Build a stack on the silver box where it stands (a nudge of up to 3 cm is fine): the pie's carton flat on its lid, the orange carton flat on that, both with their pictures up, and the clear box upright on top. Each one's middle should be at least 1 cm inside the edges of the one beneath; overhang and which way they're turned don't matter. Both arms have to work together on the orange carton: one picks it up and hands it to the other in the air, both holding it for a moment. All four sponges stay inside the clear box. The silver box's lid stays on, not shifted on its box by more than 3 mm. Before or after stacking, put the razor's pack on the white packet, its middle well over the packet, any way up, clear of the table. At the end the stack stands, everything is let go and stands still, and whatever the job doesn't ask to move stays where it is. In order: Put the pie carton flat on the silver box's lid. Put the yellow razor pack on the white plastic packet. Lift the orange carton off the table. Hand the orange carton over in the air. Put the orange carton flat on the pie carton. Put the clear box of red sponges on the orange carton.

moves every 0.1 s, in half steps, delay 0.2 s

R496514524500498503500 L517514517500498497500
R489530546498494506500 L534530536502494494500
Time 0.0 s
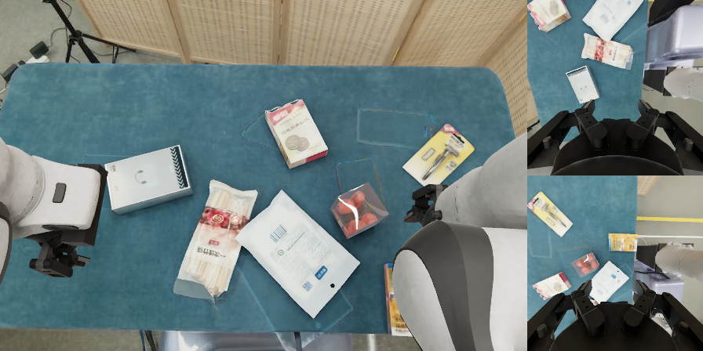C569 R558640271497600497498497400085e556553156 L433636277500600502498502400085e430553158

R486542566499492509500 L544542548500494493500
R486538566499494509500 L543540547500494493500
R488530560500494507500 L541532543500492493500
R485532556498492506500 L541532543502492494500
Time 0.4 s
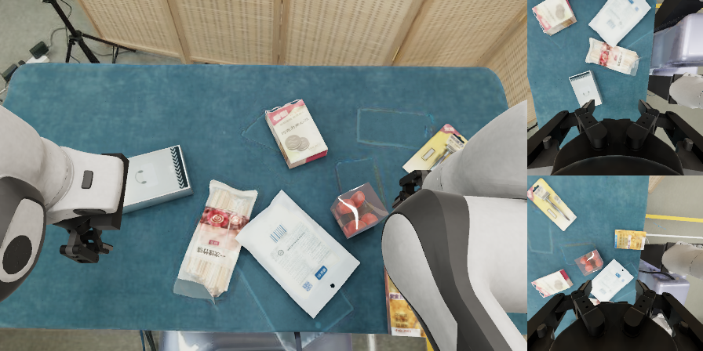C569 R556646280494600496502497400085e557549167 L440642284504600503502503400085e430550165

R486536561500492507500 L542536544502494494500
R486536561499494509500 L541536546500494493500
R489534558499494509500 L541536546500494493500
R488534560499494509500 L541534546500494493500
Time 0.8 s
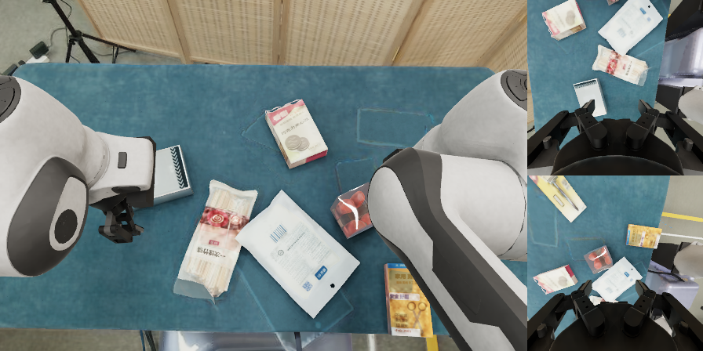C569 R553653291489599496508496400085e558546183 L448650292509600504507504400085e431547177

R486536561500494507500 L542534544501494491500
R486536561500492507500 L541536543501492491500
R485536560500492507500 L539536545502492494500
R488536560499494509500 L542536544502494494500
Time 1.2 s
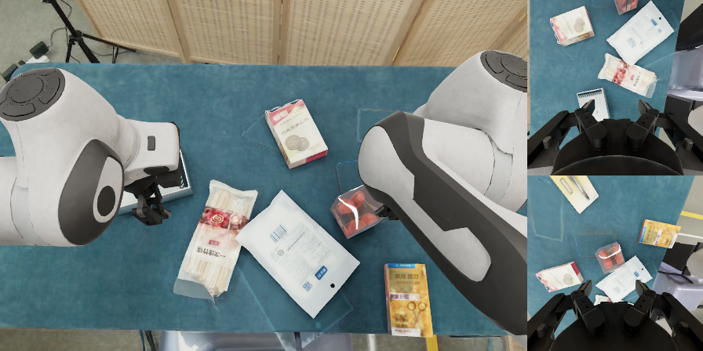C569 R551661303484599494513496401085e558546199 L456657301514599505512504401085e433545191

R488536560497494508500 L544534545500494493500
R486534561499492509500 L542536544500494493500
R485534560500492507500 L541536546500494493500
R486534558500494507500 L544536545501492491500
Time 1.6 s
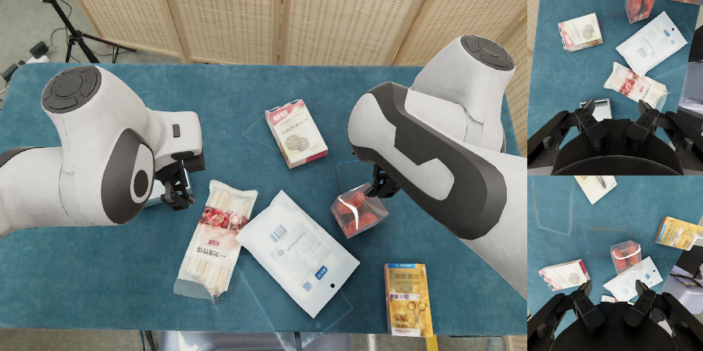C569 R548668315479598492518496402085e557549215 L464664310518598507517504401085e435546203

R488536560498494506500 L541536543501492491500
R486536561499492509500 L541536543500494493500
R489536561499492509500 L542536544500494493500
R488534560499494509500 L543536547502494494500
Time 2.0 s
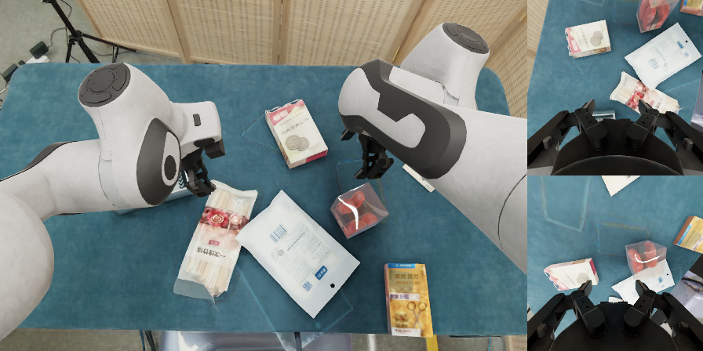C569 R545676327475596491523497403085e556555229 L473672318523597508522503403085e438549216

R486534558497494508500 L541538546503494492500
R485536560497492508500 L542536544501492491500
R489536561499492509500 L541536546501494491500
R489534561499494509500 L541536546500494493500
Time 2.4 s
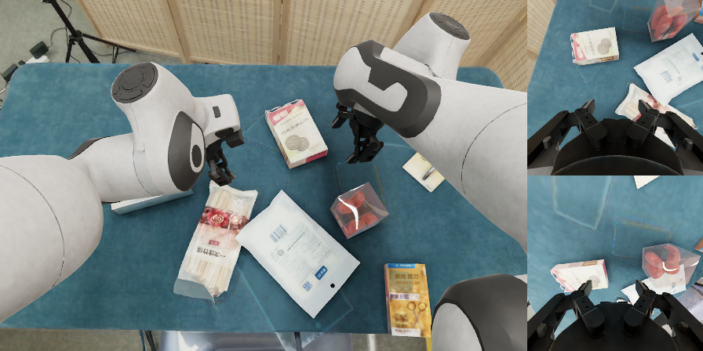C569 R542683338471595489528497404085e556564241 L481679327527596511527503404085e441554227

R488534560499494509500 L544536545500494493500
R485534560499492509500 L542536544500494493500
R485536560499494509500 L541536546503492492500
R488536560497494508500 L541536546503492492500
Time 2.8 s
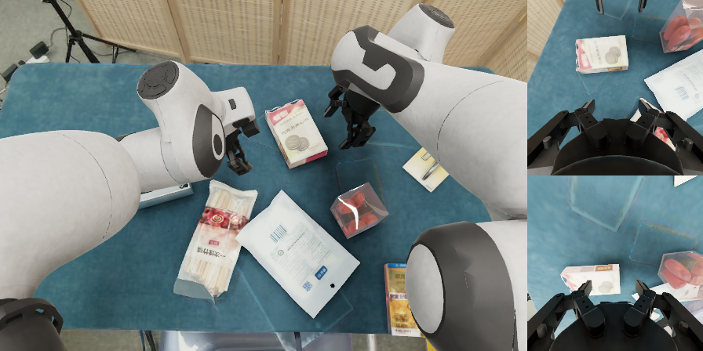C569 R540691350466593486533498406085e557575253 L489687336532594512531502405085e444561238

R494520537499496504500 L528522527
R494516533499496504485 L523518523500498497500
R494516530499496504485 L520516524501496496500
R492522539499496504488 L527524528499496494500
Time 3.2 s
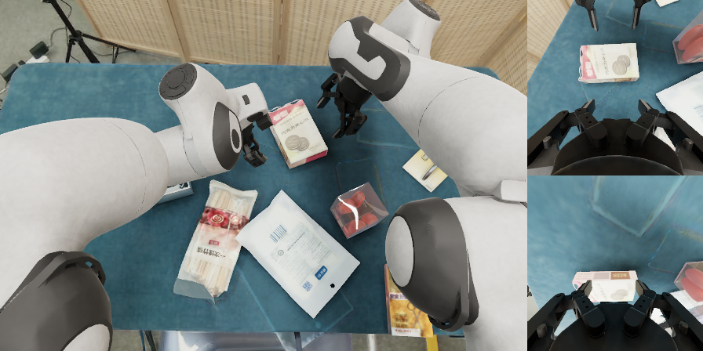C569 R538697360463591485537499407083e558588261 L496693343535593515535502406085e447568246

R497520525 L518520520
R500502507 L511510515500498497485
R500494497 L512506514501498498485
L515512513500498497489
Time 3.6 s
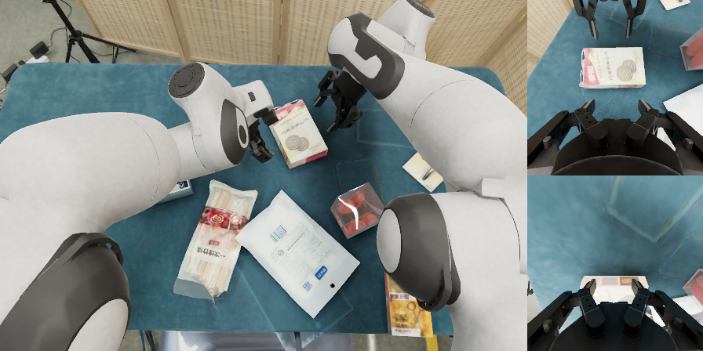C569 R537700365461591484539500408070e558595265 L500696347537592515537501407083e448572250

L514514512
L509510511
L509508511501498498500
L510508510
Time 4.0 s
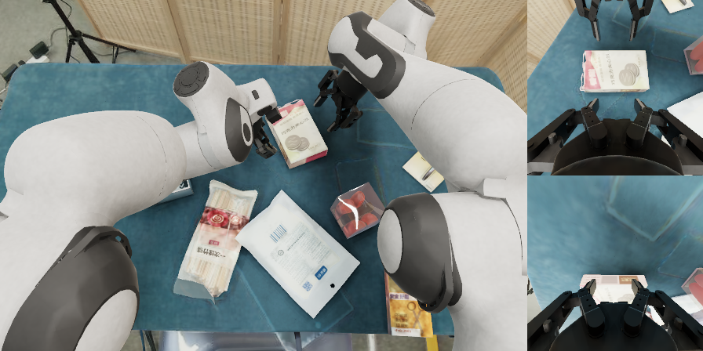C569 R537700365461591484539500408070e558595265 L502698349538591516538500408070e448574252

L510510510
L505506506
L502502504
hold
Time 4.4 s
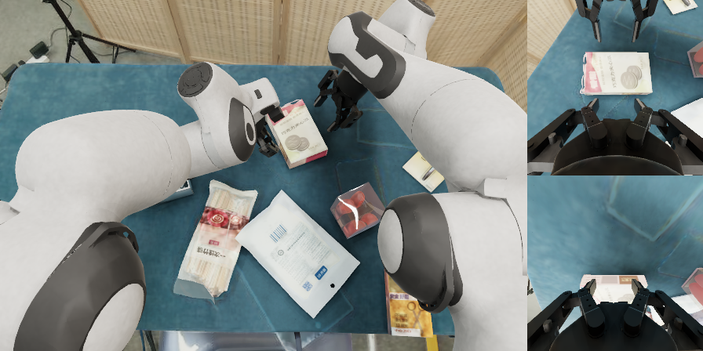C569 R537700365461591484539500408070e558595265 L504699351538591516539500408070e449576253

hold
R497518498 L502518501
R495536497 L504536501
R491546496 L509546504
R490538498 L514538508
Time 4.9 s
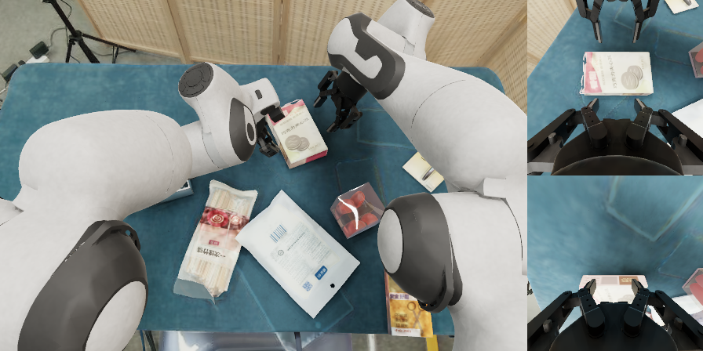C569 R537700365461591484539500408070e558595265 L504700351538591516539500408070e449576253

R483516496 L520516509
R479504492 L522504510
R485498494 L514500508
R493498495 L505502503
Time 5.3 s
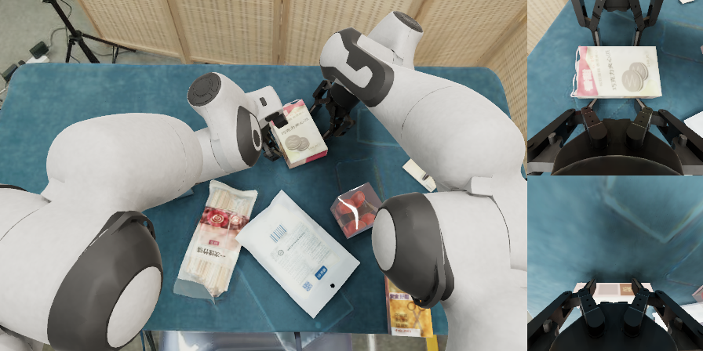C569 R534708364461591484539500408070e558598266 L507707352538591516539500408070e451581257

R493486495 L506488502
R493476495 L506478502
R493458495 L506458502
R493450493 L506450499
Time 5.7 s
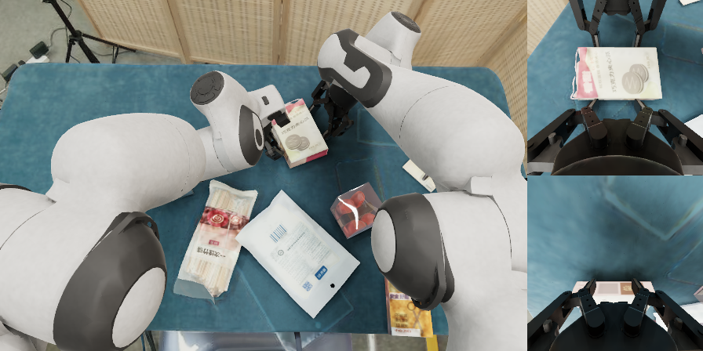C569 R534708364461591484538500408070e557597266 L507707352538591516539500408070e452582257

R493446493 L506446499
R493446493 L506446499
R493468493 L506468499
R493490493 L506488499
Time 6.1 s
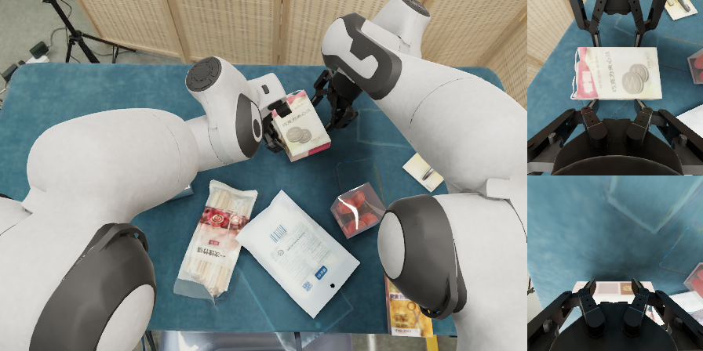C569 R534697364461591485538501408070e557592263 L507697353538591516539500408070e451576253

R492506494 L506504499
R492504497 L505502503
R492498497 L505498503
R492498497 L505498503
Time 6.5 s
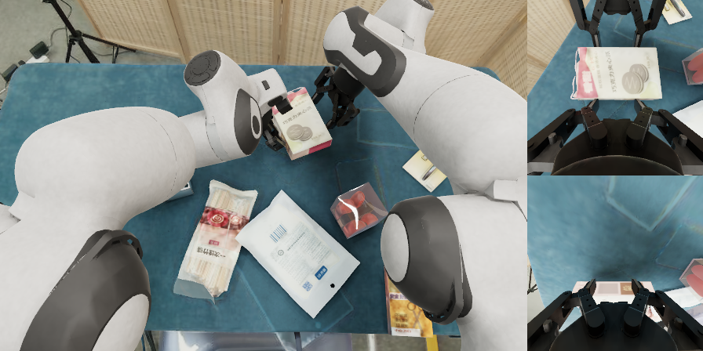C569 R534695363461591484538500408070e557590262 L507694352538591516539500408070e451574251

R495498497 L508498503
R495500497 L508498503
R495500497 L508498503
R493500495 L506498502
R493500495 L506498502
R493500495 L506498502
R493500495 L506498502
R471490485499504502500 L485490497501504498500
R450482474499510502500 L462482491501510498500
R432476465499514502500 L444474485500516497500
R433478463499516502500 L445472484500516497500
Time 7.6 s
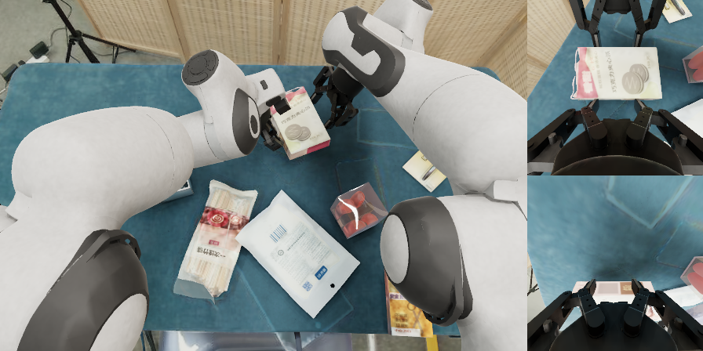C569 R531693363461591485536500407070e557589261 L504693352538591516537501407070e449574251

R439484465499516502500 L452476486500516497500
R439484465500516500500 L453480484500516497500
R435484464500516500500 L450480484500516497500
R435484464500516500500 L448480483500516497500
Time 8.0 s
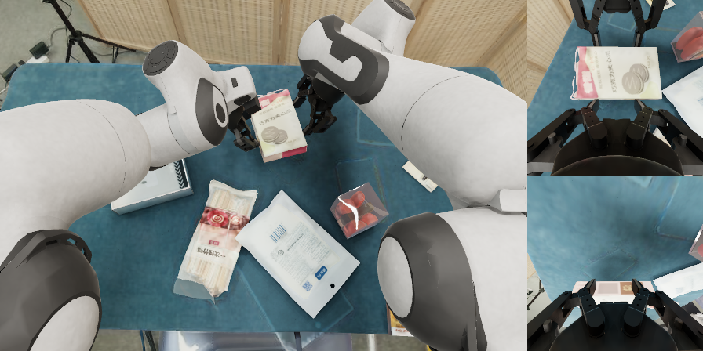C569 R521689357459591489527500404070e553580256 L493689349540591512527500404070e443569248

R436488465499516502500 L451482483500516497500
R436488465499516502500 L451484483501518498500
R434490466500516503500 L451488483501518498500
R434490466502516501500 L449488482498516499500
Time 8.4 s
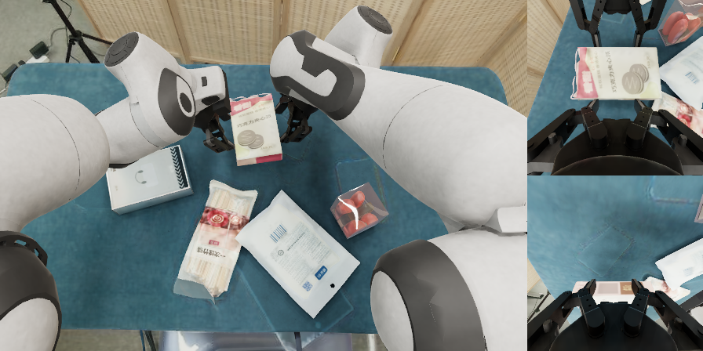C569 R507686350459591494514499401070e548572250 L478686346541591506514500401070e436565245

R433490467502516501500 L449490482498516499500
R433492467500518500500 L449490482500518497500
R433494467500518500500 L452494481500518497500
R433496467500516500500 L451496480498518499500
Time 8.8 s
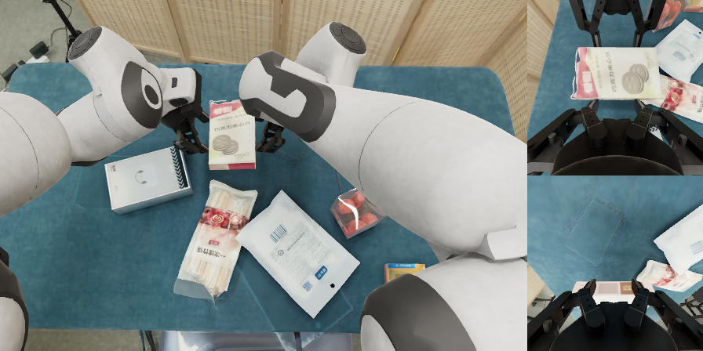C569 R494684343458591499502500400070e544568244 L465684343541591501502500400070e432563243

R431496469502516501500 L451498480498516499500
R432496472502518501500 L452498481498518499500
R432498472502518501500 L452500481500518497500
R432500472502518501500 L452502481498518499500
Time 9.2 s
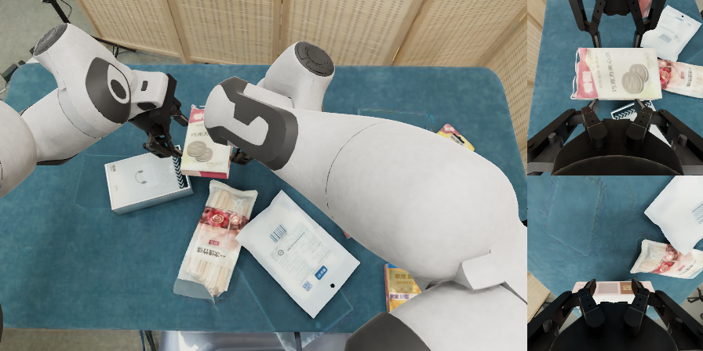C569 R483684337459591503491499400070e540565241 L454683340541591497492500400070e428562242

R432502472502516501500 L453504479497518498500
R433504473502518501500 L453506479498518499500
R431504476502518501500 L454508482498518496500
R431504476502516501500 L453512479498518499500
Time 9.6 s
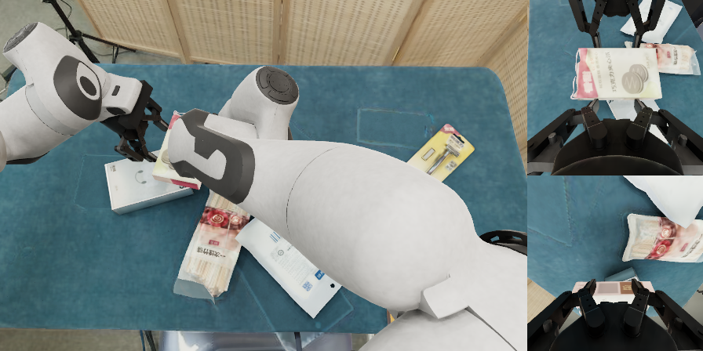C569 R468685330460591509477499403070e534564237 L440684337540591491478501403070e424563241

R431508476502516501500 L453512479497518498500
R433510477502516501500 L455514481498516499500
R432512479503518500500 L456514479497516498500
R437512482503516500500 L459516481497516498500
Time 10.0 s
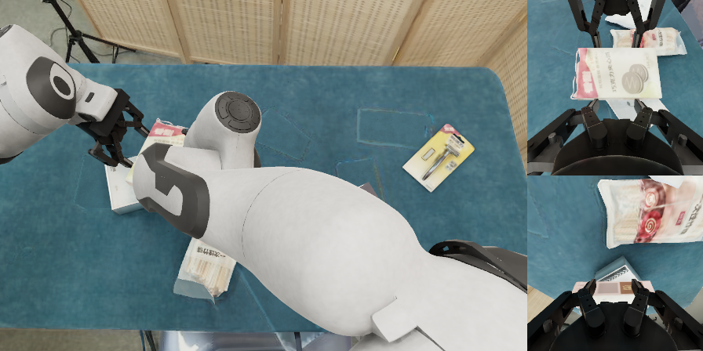C569 R455687323460591513466499406070e528565235 L428686334539591487466501406070e420564242

R459506493503510500500 L479510488497510498500
R470510501502506501500 L490516490498508496500
R473516500502506501500 L492522490500508497500
R473516500502506501500 L491522489498506499500
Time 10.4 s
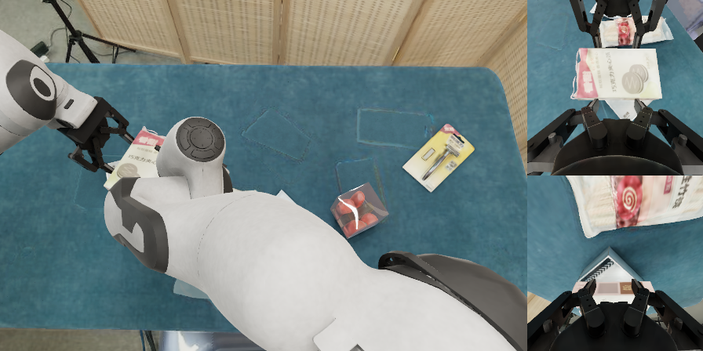C569 R445690318462591517458499409070e521567233 L419688331538591483458500409070e417566244

R482516505 L499522492
R495512511 L512520496
R496514512 L512522496
R494508508 L506516495
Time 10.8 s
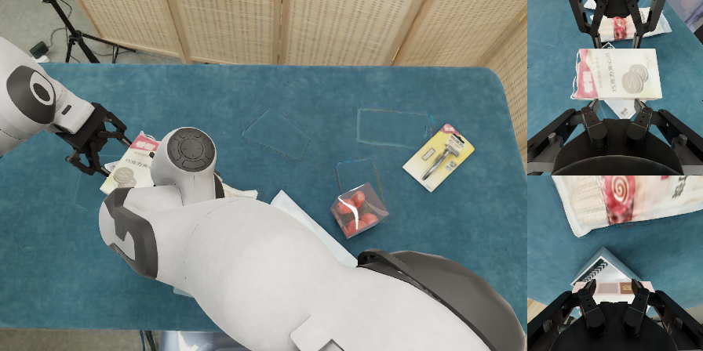C569 R442693317463591518455499411070e519569233 L416692331537591482455500411070e416567245

R497498508 L503504495
R504494505 L501500498
R509494501 L494500501
R513494499 L490500503
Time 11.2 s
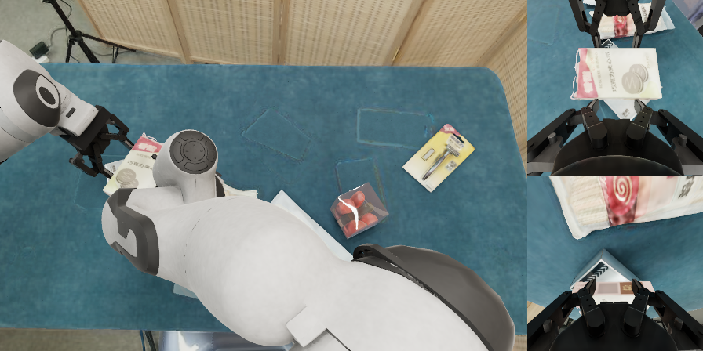C569 R442696317463591518455499411070e518571235 L417695331537591482455500411070e416568246

R517496497 L487500505
R513498499 L490500503
R509498501 L496500499
R503498502 L498502496
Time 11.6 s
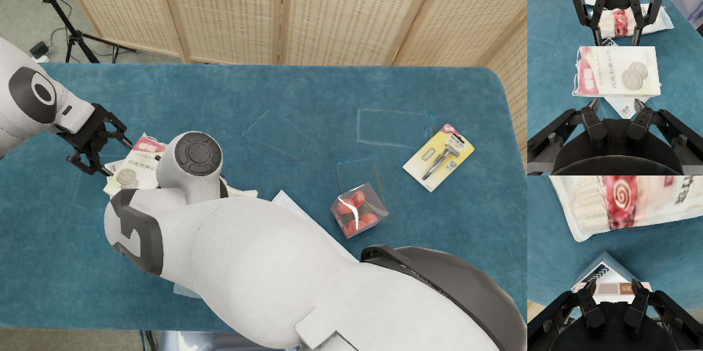C569 R444695316462591518455499411070e520570234 L415694332538591481455500411070e415569247

R504498505 L498502496
R504498505 L498502496
R504498505 L498502496
hold
hold
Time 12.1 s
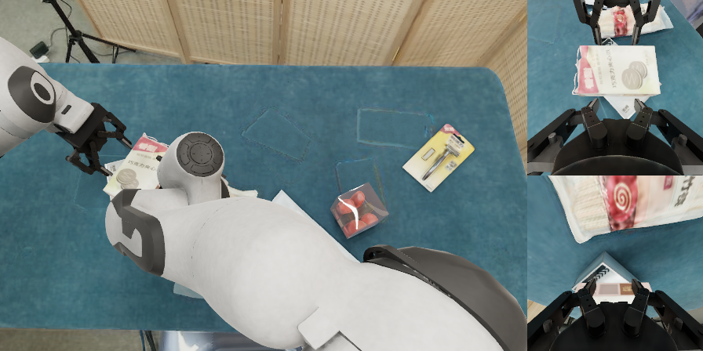C569 R445695316462591518455499411070e520569234 L415694332538591481455500411070e415569247

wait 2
R527496504498508499500
R551492507496516499500
R570490508496520499500
R569488507494522498500
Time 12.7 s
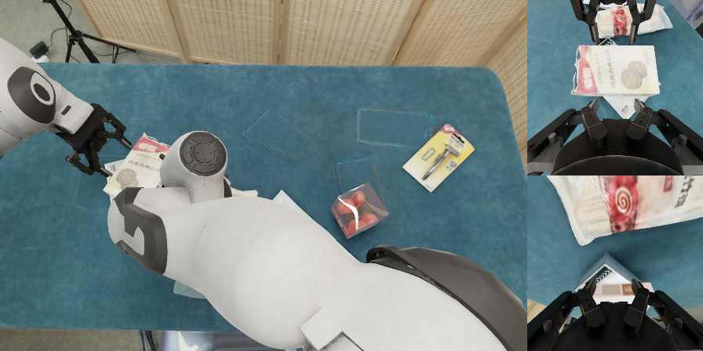C569 R448695317463591519451499413070e521568234 L415694332538591481455500411070e415569247

R568492508494522498500
R566492507494520498500
R566492507494520498500
R568492508494522498500
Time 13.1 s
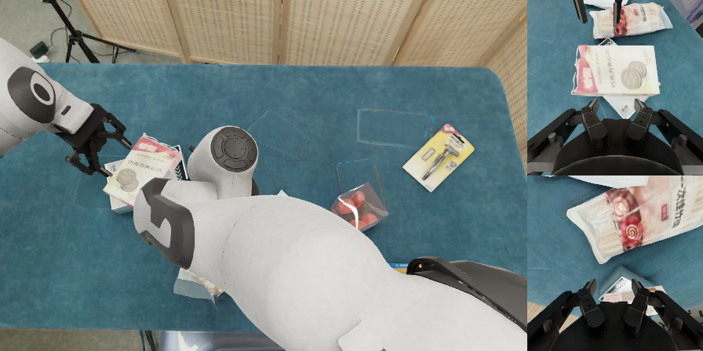C569 R462692319467592521438496422070e525564231 L415694332538591481455500411070e415569247

R568492508494522498500
R569494507494520498500
R567494505494520498500
R568494508494520498500
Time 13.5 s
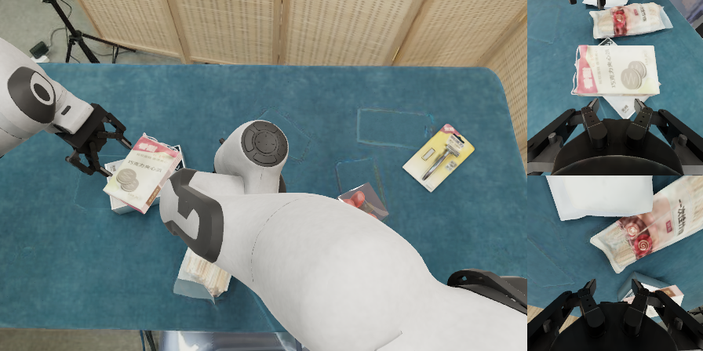C569 R477691321471593523426493433070e529561229 L415694332538591481455500411070e415569247

R568494508494520498495
R568496508493522500495
R568496508493522500495
R568496508494520498500
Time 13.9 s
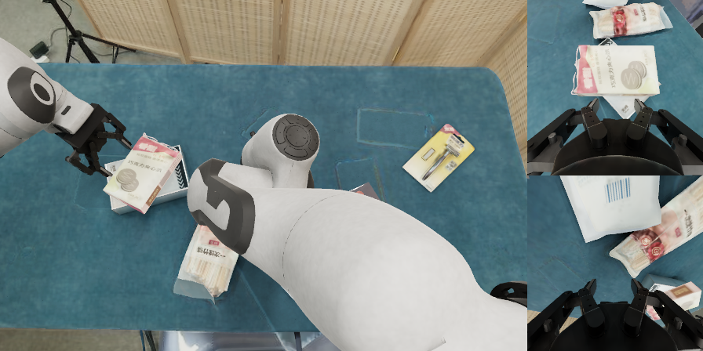C569 R491690323475594523416491446067e533559228 L415694332538591481455500411070e415569247

R568498508494520498500
R569498507494522498500
R568500508494522498500
R568498508494520498500
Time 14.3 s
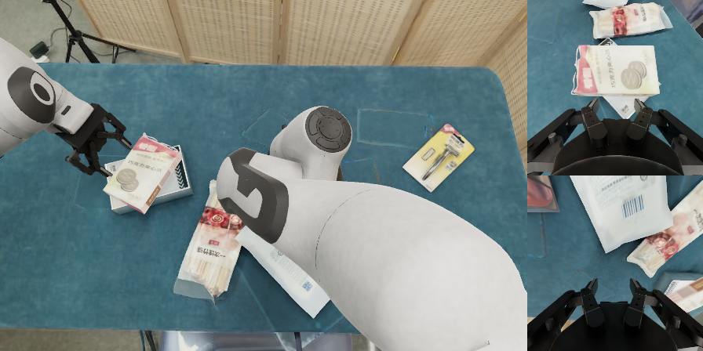C569 R506689325479595523409489460064e536557227 L415694332538591481455500411070e415569247

R566500507493520500500
R568500508494520498500
R568500508494520498500
R568502508494522498500
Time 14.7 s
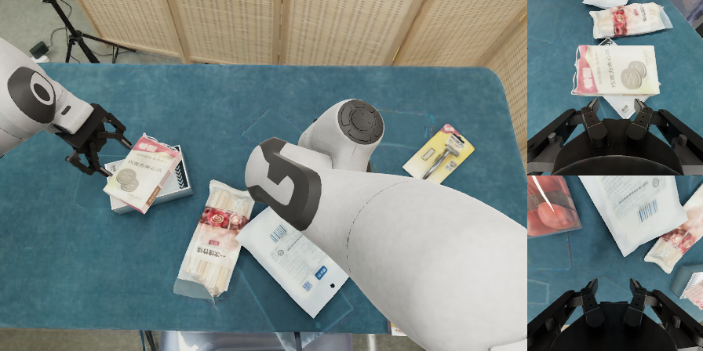C569 R520689327483596521404488476064e539557227 L415694332538591481455500411070e415569247

R568502508493522500500
R568502511492520497500
R567504513492520497500
R567506513494522498500
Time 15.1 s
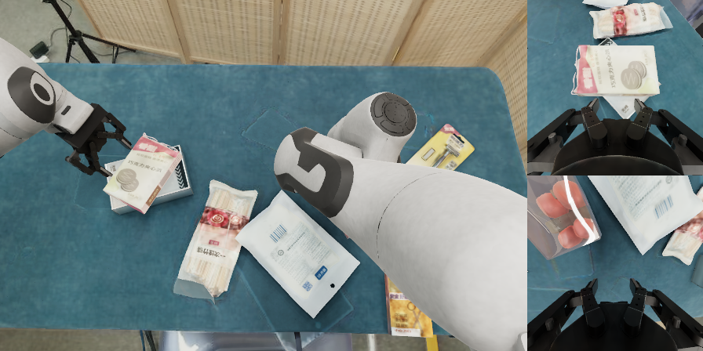C569 R533689329486597520401488490064e542556228 L415694332538591481455500411070e415569247

R568508511494522498495
R567506513494520498495
R566508514494520498500
R567508513493522500500
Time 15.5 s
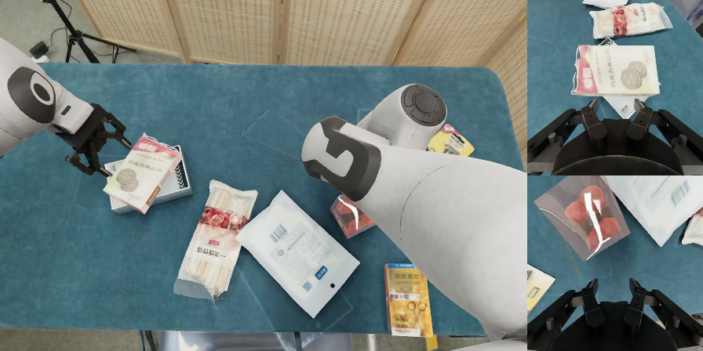C569 R549690331491598517401489509060e544558231 L415694332538591481455500411070e415569247

R568510511493522500500
R567508513494520498500
R567510513494520498500
R566510510491522499500
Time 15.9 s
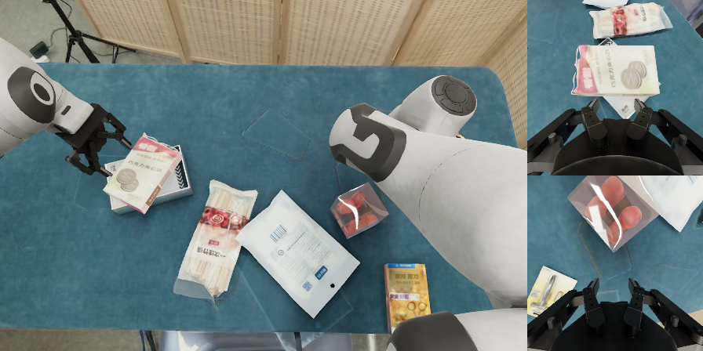C569 R561692333493599515403490523059e545559234 L415694332538591481455500411070e415569247

R567510513491522499500
R567510515494520498500
R567512513494520498500
R568514511494522498500
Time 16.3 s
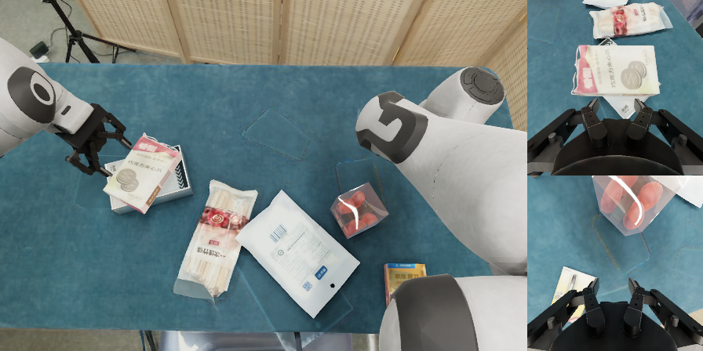C569 R575693335496599511408492538059e547563239 L415694332538591481455500411070e415569247

R567512513493522500500
R566514514494520498500
R567514513493520500500
R567514513494520498500
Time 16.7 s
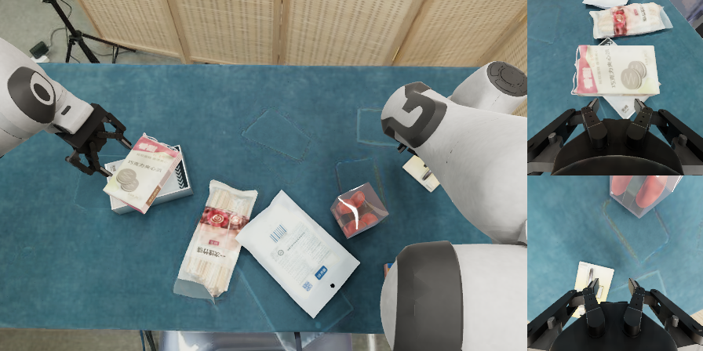C569 R591696337498600507416495554059e549568245 L415694332538591481455500411070e415569247

R538508509496512499500
R530508509496510499500
R530508506496512499500
R546510508496512499500
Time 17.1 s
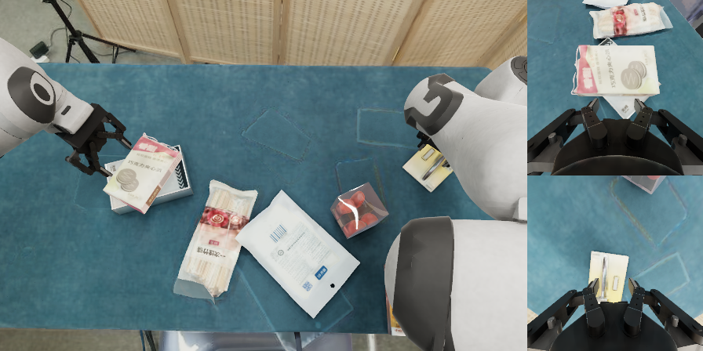C569 R602698338499600504423497564059e552573251 L415694332538591481455500411070e415569247

R531508505497508500500
R515504506498506499500
R513504506498506499500
R519506504498506499500
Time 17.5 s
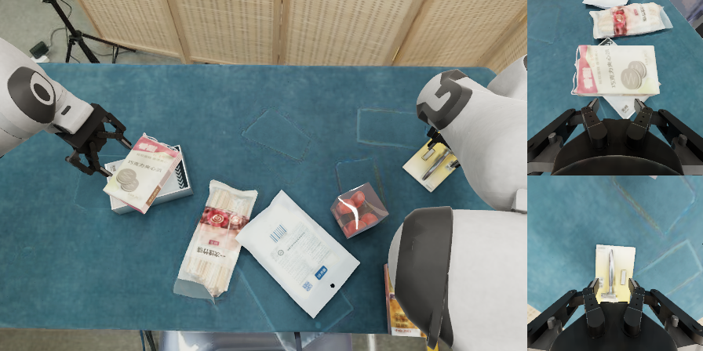C569 R609700339499600502428498569059e554576253 L415694332538591481455500411070e415569247

R519506504497506500500
R517504504
R514504505498504499500
R515504503498506499500
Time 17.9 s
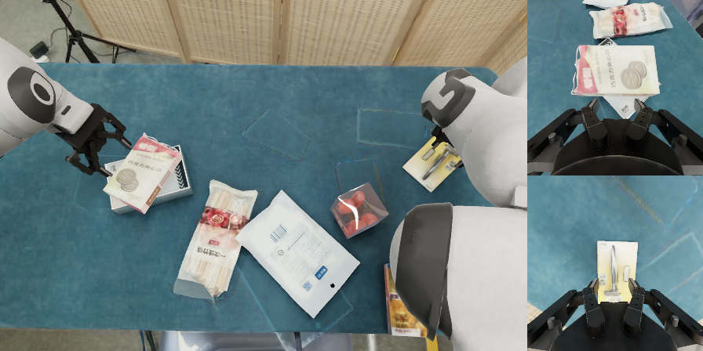C569 R612700340500600501431499572059e555577254 L415694332538591481455500411070e415569247

R510504502
R505502503
hold
hold
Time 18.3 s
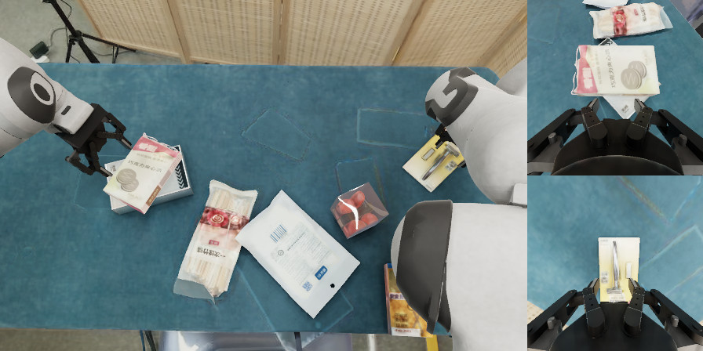C569 R614701340500600500433500574059e556579255 L415694332538591481455500411070e415569247

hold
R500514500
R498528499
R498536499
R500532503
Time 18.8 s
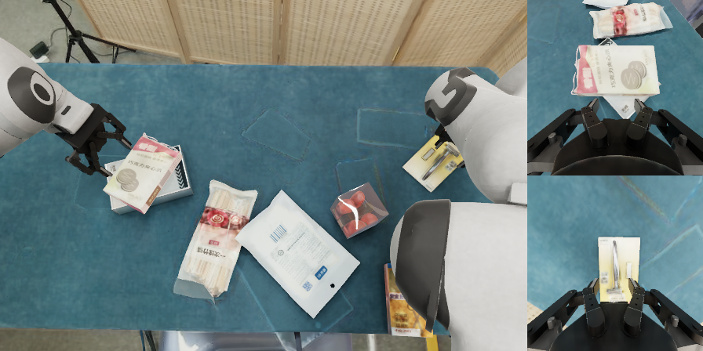C569 R614702340500600500433500574059e556579256 L415694332538591481455500411070e415569247

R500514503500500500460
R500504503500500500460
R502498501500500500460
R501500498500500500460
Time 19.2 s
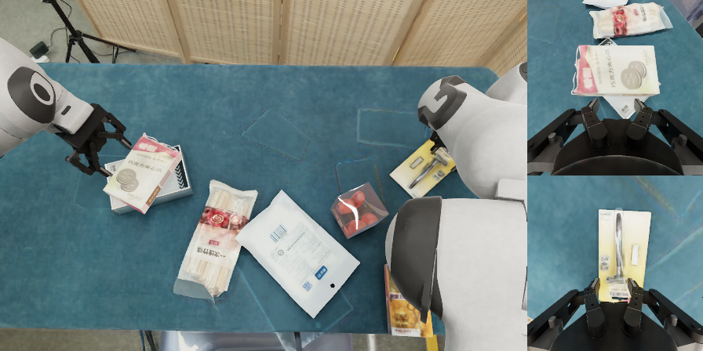C569 R614708340500600500433500574051e556582258 L415694332538591481455500411070e415569247

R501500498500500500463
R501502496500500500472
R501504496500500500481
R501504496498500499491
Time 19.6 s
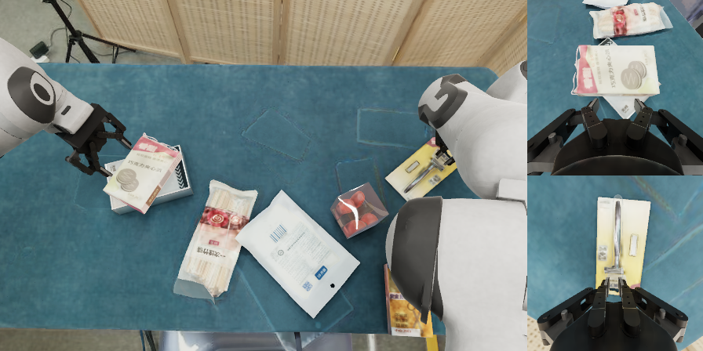C569 R614707341500600500433500574019e556582258 L415694332538591481455500411070e415569247

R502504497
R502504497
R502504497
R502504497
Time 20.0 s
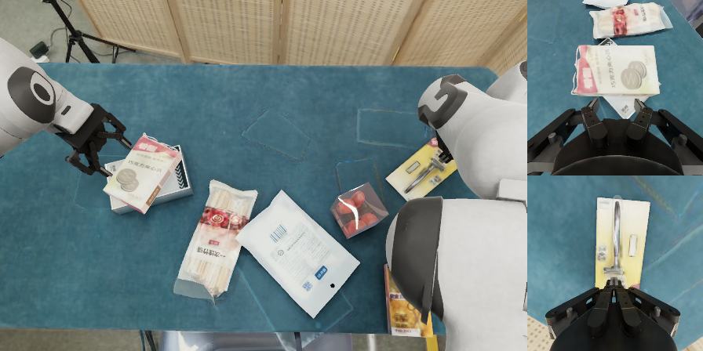C569 R614707340500600500433500574001e556582258 L415694332538591481455500411070e415569247

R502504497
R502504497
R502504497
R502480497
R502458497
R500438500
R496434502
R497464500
